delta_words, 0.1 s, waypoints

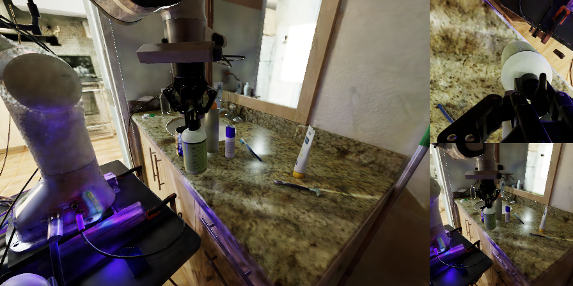R -54 150 421, 3 100 0, -97 3 23, 26. Camera 327, 1 44 90, 100 -2 0

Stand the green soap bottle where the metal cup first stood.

R right 6 up 17 away 6 ccw 1 tipleft 2 close 26
